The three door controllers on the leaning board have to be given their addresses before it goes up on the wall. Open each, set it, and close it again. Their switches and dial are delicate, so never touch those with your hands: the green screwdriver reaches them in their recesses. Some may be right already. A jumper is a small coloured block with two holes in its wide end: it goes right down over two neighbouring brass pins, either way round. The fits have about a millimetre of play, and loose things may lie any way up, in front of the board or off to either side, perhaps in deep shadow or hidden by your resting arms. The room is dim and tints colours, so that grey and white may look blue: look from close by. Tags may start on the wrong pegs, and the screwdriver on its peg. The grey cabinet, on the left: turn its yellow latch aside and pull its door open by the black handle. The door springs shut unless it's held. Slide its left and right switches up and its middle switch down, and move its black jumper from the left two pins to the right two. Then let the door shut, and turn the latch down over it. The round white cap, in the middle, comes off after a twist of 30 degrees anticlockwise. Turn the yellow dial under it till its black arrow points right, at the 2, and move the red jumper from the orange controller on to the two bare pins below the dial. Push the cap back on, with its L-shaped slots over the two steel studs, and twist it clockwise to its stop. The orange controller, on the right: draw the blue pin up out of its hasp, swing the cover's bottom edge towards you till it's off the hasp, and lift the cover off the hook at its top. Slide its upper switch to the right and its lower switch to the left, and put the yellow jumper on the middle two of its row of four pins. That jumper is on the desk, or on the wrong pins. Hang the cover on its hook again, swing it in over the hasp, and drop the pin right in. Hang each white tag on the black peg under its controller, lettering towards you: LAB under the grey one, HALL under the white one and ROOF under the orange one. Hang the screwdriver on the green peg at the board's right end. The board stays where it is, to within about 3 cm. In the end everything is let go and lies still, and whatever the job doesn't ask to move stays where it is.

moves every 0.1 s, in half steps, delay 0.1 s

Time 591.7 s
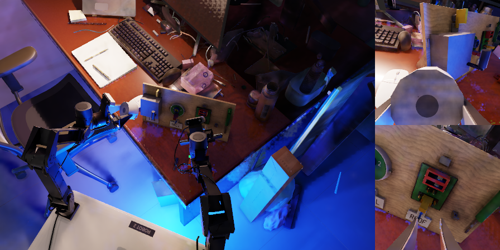C559 R517782416511544589593463507030 L437784438583524550555478419071

R506498489488466466500
R506496489489466468500
R504494490492466469500
R505492491492466469500
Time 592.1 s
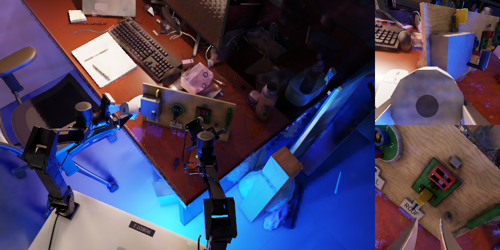C559 R519782414502549587578444530030 L437784438583524550555478419071

R505494491491466467500
R507494491491466467500
R507496491489466468500
R505498491489466468500
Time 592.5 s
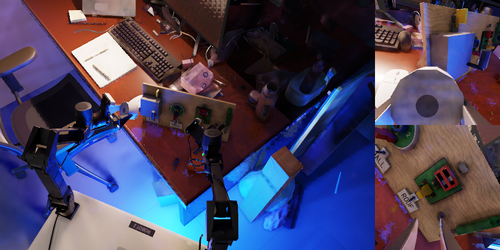C559 R521781413496553584561434544030 L437784438583524550555478419071

R505498491490466470500
R505500491490466470500
R508500493490466470500
R507504491487466469500
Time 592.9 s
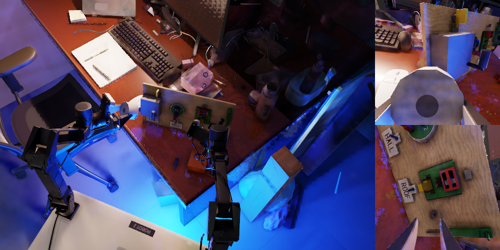C559 R523779413492559581537427557030 L437784438583524550555478419071

R507506491487466469500
R504508490487466469500
R507506491487466469500
R507506491486466471500
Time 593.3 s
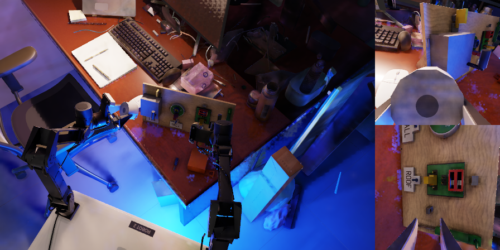C559 R525779412490566575509426567030 L437784438583524550555478419071

R507506491486466471500
R506508489486464471500
R506506489488464470500
R509506490488466470500
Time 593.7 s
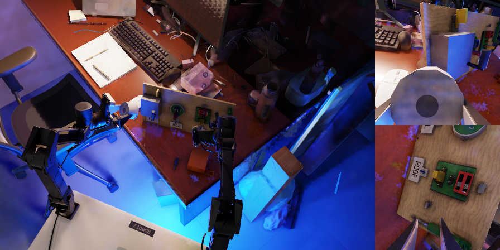C559 R528778412489573567478432570030 L437784438583524550555478419071

R509506490487466469500
R511506489487468469500
R513506490485468469500
R514506492485468469500
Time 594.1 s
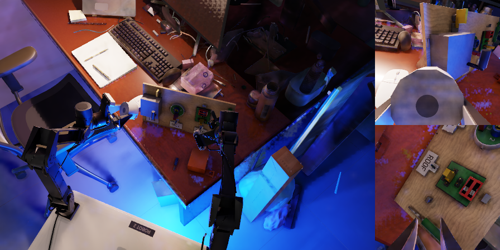C559 R530777412491578562455441568030 L437784438583524550555478419071

R514508492485468469500
R513510490487468469500
R514508492487468469500
R515506494487468469500
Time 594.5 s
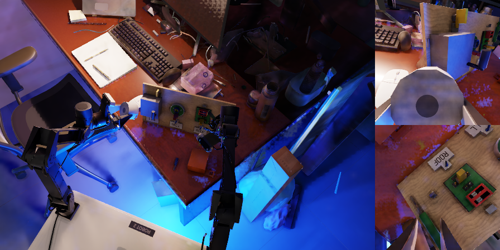C559 R533777412497583555430459559030 L437784438583524550555478419071

R513508495485468467500
R513508495485468467500
R514510497485468469500
R516508498485468469500
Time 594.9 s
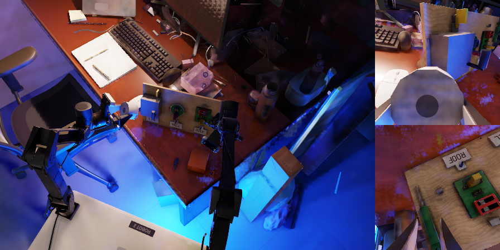C559 R536777414503586551416475548030 L437784438583524550555478419071

R516508498485468469500
R514508498485466467500
R512510504488476477500
R509514505490486487500
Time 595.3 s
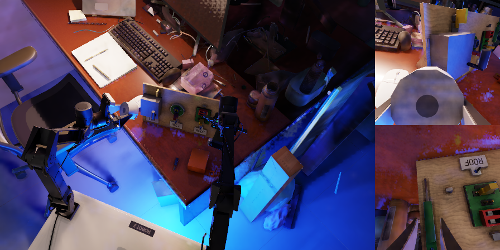C559 R539778416510588547405494532030 L437784438583524550555478419071

R507512506493492494500
R504512505494494496500
R506510504494496496500
R507510506494496496500
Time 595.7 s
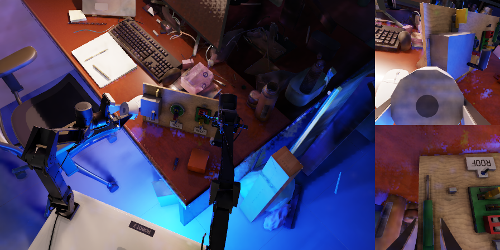C559 R540779418512588546404498529030 L437784438583524550555478419071

R508510503495496498500
R506510498
R503506492
R499506492
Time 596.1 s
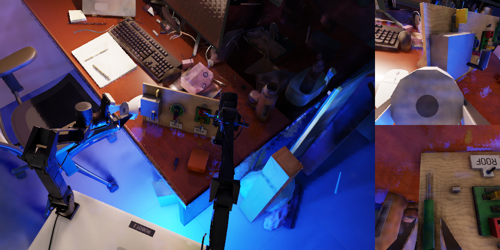C559 R541780420512588546404499527030 L437784438583524550555478419071

R499506492
R499504492
R499504492
R499504492
R499504492
R499504492
R500504494
hold
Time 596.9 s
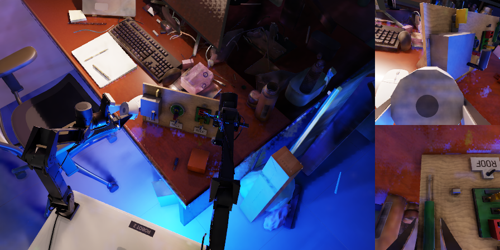C559 R541780419512589545404499527030 L437784438583524550555478419071

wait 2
R503504507
R504506516
R505508517497500499500
R503506507
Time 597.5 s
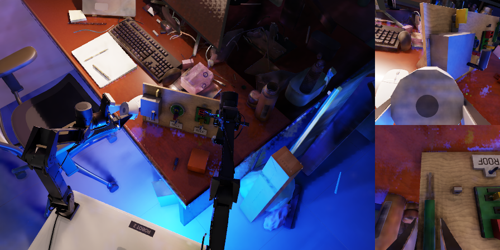C559 R542781422512589544404500527030 L437784438583524550555478419071

R502506506
R505504511
R506508515
R505508513
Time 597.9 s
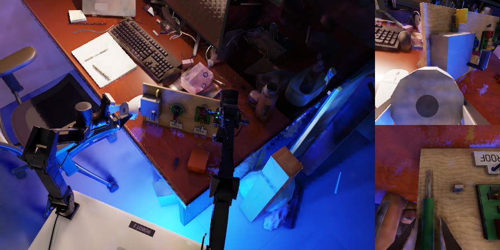C559 R542781424512589544404500527030 L437784438583524550555478419071

R502506506
R500504500
hold
hold
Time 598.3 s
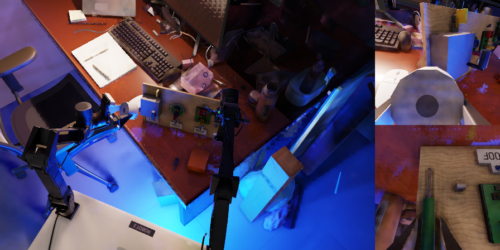C559 R543782424512589544404500527030 L437784438583524550555478419071

hold
R500500500497500499470
R500500500497500499470
R499504498497500499484
R499504498500500500486
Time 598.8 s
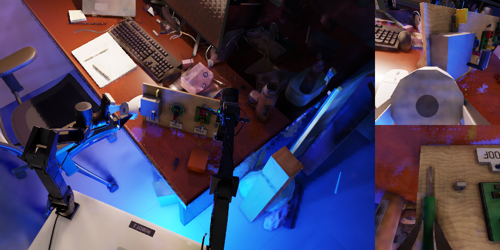C559 R543781424513589544404500527014 L437784438583524550555478419071

R499504498500500500486
R499504498498500501486
R499504498
R499504498
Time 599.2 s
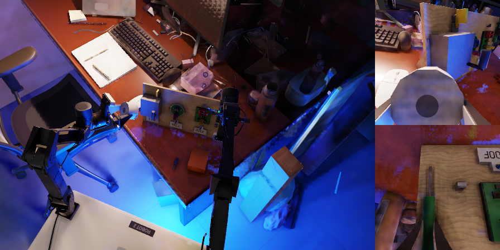C559 R543781424513589544404501527014 L437784438583524550555478419071

R499504498
R499504498
R496500491
R494496485
R493494477
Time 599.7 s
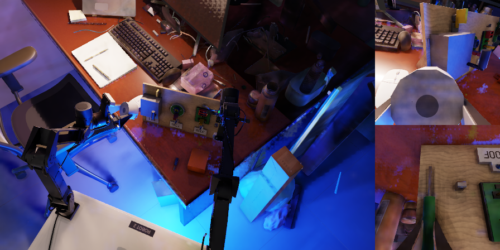C559 R543781424513589544404501527015 L437784438583524550555478419071

R491492473
R489492474
R491492478
R494494485
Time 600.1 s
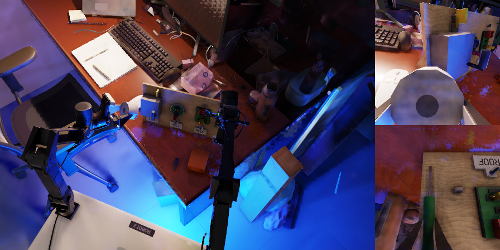C559 R541780419512590543404501526015 L437784438583524550555478419071

R495492489
R495488489
R494486490
R494486490
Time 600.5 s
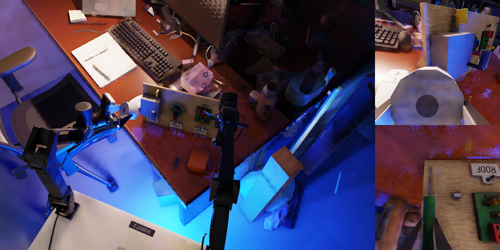C559 R540780416512590542404501526015 L437784438583524550555478419071

R494486491
R497488497
R498492501
R501494502
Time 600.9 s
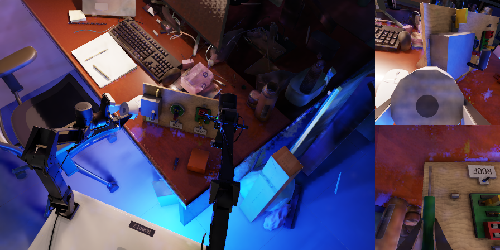C559 R540779415512590542404501526015 L437784438583524550555478419071

R501492502
R501490502
R501492502
R501492502
R501492502
R501492502
R501492502
R501492502
R501492502
R501494502
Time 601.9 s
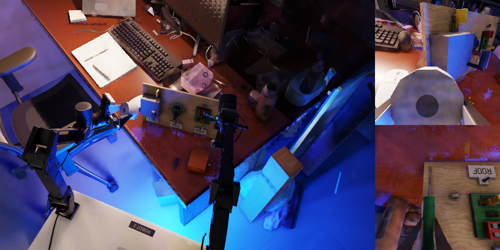C559 R540779415512590542404500526015 L437784438583524550555478419071

R501496502
R501494502
R501496502
R500496500
R500496500
R501496502
R501494502
R501494502
R501494502
R501496502
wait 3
R493494494503514507490
R486492486506528515490
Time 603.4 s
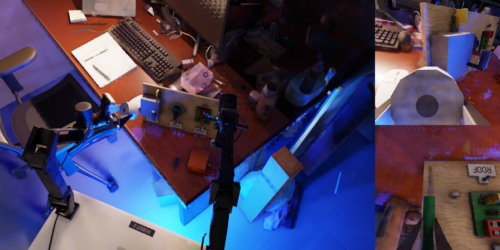C559 R540778415512590542404499529015 L437784438583524550555478419071

R482490482508538519490
R481488484508540520490
R483490485509540522490
R483492485509540522490
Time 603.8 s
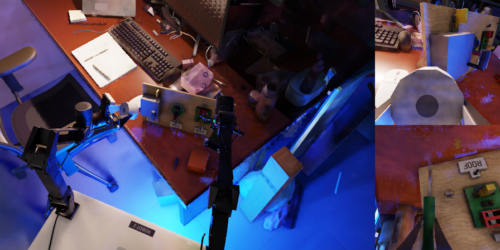C559 R536777411512589543414487550015 L437784438583524550555478419071

R481492486509540522490
R480492489507540523490
R483494490507540523490
R485494489507540523490
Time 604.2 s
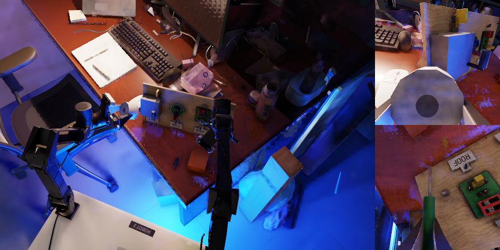C559 R533776409511589544432475568015 L437784438583524550555478419071

R483494490509540522490
R484494492509540522490
R484494492509540522490
R484494493507540523490
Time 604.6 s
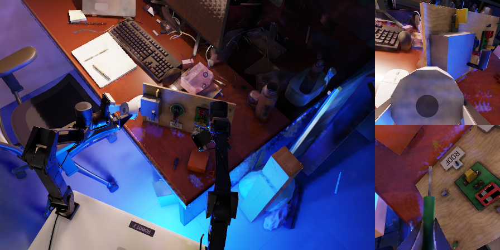C559 R530775406511589545454464581015 L437784438583524550555478419071

R484494493507540523490
R484496493507540523490
R484496493509540522490
R483494496509540522490
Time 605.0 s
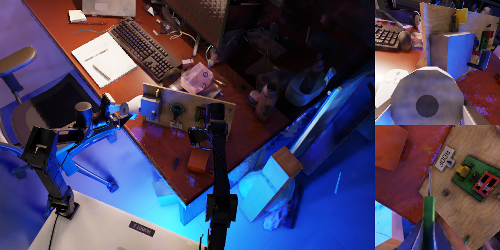C559 R528774404511588546480457588015 L437784438583524550555478419071

R483494496510540524490
R485496495510540524490
R485496495507540523490
R484494498507540523490
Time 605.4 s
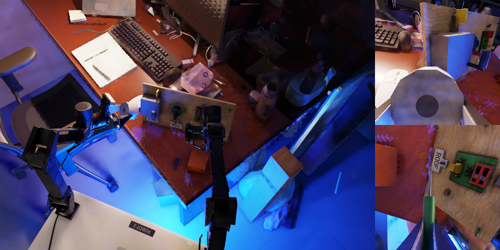C559 R525774403511588547507452587015 L437784438583524550555478419071

R484496498507542523490
R485496495509542522490
R485496495509540522490
R486494497510540524490
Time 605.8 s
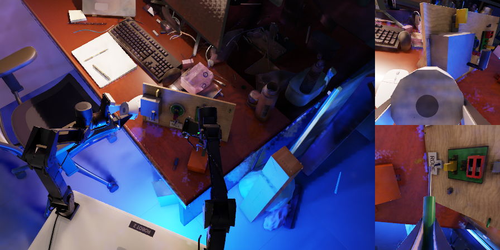C559 R522773402512587548534451580015 L437784438583524550555478419071

R487494499510540524490
R487496499510540524490
R484496498509540522490
R484496498507540523490
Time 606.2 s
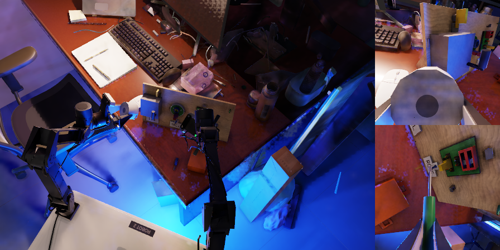C559 R519773401512586549559454567015 L437784438583524550555478419071

R485496500507542523490
R487496499507542523490
R488496498509540522490
R488498498509540522490
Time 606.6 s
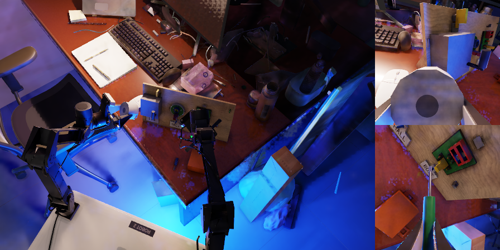C559 R517773400513586549579461548015 L437784438583524550555478419071

R487498501510540524490
R486496502510540524490
R488496503509542522490
R488496503509542522490
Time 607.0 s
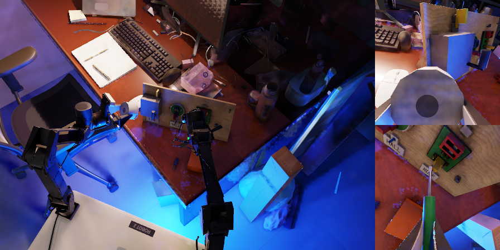C559 R514773400514586550592471525015 L437784438583524550555478419071

R489498505509542522490
R490500506507540523490
R490502508507540523490
R490504508507540523490
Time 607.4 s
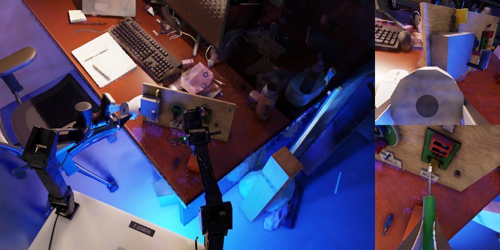C559 R512772401514585550599483500015 L437784438583524550555478419071

R490504508506540521490
R490504508506542521490
R495508515504528516490
R501510519503516507490
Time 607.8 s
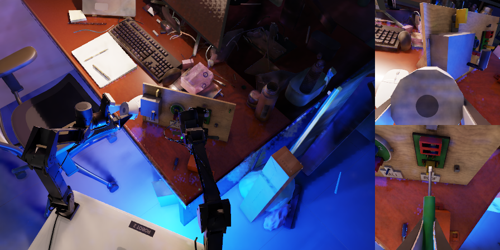C559 R511773402515585550597496477015 L437784438583524550555478419071

R506508521502508504490
R506506521
R506506519
R504508520501504502490
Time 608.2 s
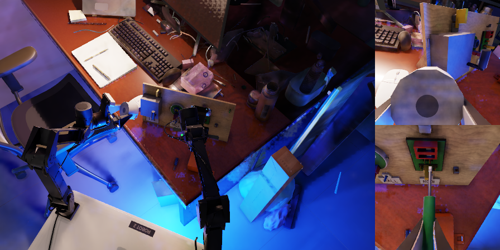C559 R512774405516585549597496475015 L437784438583524550555478419071

R502506521
R502504514
R500504506
R500502504
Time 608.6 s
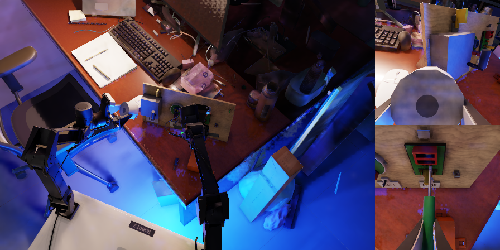C559 R512774407516585550596497473015 L437784438583524550555478419071

R500502504
hold
R501504502
R501504502
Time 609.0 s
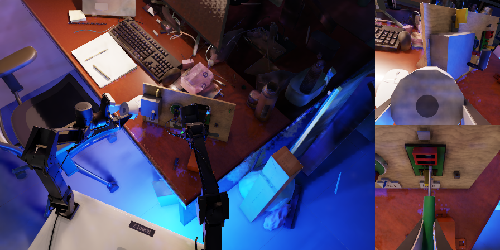C559 R512775407516585550596497473015 L437784438583524550555478419071

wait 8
R501504502504500505490
R502508504508502510490
R502500504507502508490
R500490504508500503490
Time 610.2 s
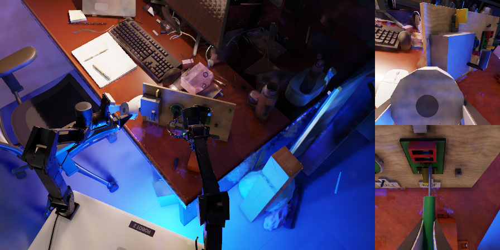C559 R512777408514585551596501472015 L437784438583524550555478419071

R498490501
R499492498
R498490501
R500492500
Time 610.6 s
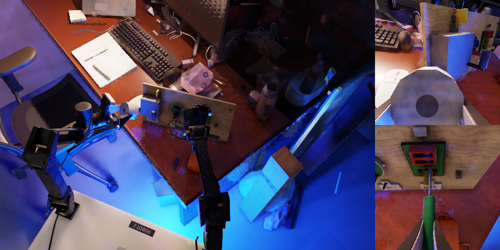C559 R512777408513584552596502472015 L437784438583524550555478419071

R497492499
R500492500
R500492500
R500492500
R499492498
R500492500
R500494500
R498494501
R500494500
R499496498
R499496498
R500494500
R498494501
R498494501
R499494503
R500496506
R502498504
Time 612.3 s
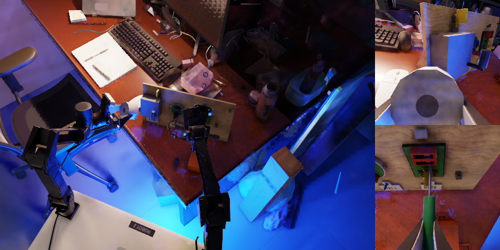C559 R512776408513584553596502472015 L437784438583524550555478419071

hold
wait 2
R499502503
R500502504
R501502508
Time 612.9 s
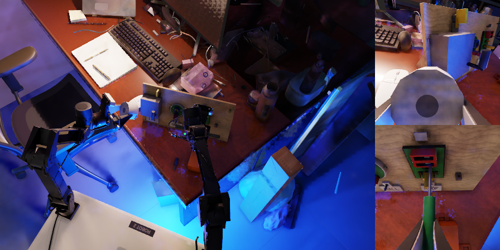C559 R512776409513584553596502472015 L437784438583524550555478419071

R501500508
R504500505
R507500501
R511500500
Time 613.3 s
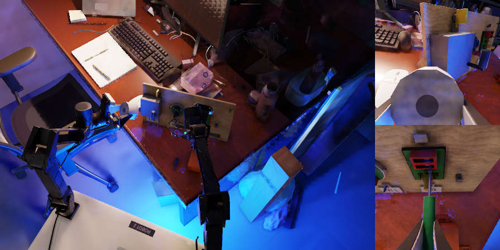C559 R513777410513584553596502472015 L437784438583524550555478419071

R513500499
R508500499
R506498500
R505498502
